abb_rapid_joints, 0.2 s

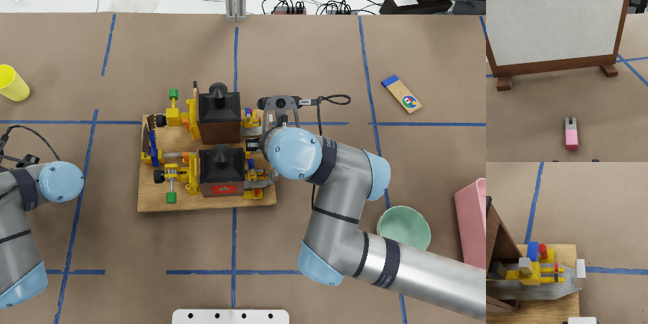R joints 27 -55 96 -82 80 69, 501 -96 92, 47 1 -88, 4 -100 1, 25. L joints -29 -101 -104 -65 -78 -144, 410 554 47, 18 78 -60, 98 -22 0, 34. Camera 187 -18 796, 35 -1 -94, 0 -100 1
T_ROB_R: MoveAbsJ [26.6,-54.5,96.4,-81.7,80.4,69.5], vmax, fine, tool0;
T_ROB_R: g_MoveTo 24.8;
T_ROB_L: MoveAbsJ [-28.8,-101.1,-104.0,-64.6,-78.0,-144.0], vmax, fine, tool0;
T_ROB_L: g_MoveTo 34.1;

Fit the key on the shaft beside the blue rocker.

T_ROB_R: MoveAbsJ [26.4,-54.3,96.3,-81.8,80.8,69.4], vmax, fine, tool0;
T_ROB_R: g_MoveTo 0.3;
T_ROB_L: MoveAbsJ [-28.6,-100.9,-103.7,-64.7,-77.7,-144.2], vmax, fine, tool0;
T_ROB_L: g_MoveTo 34.0;
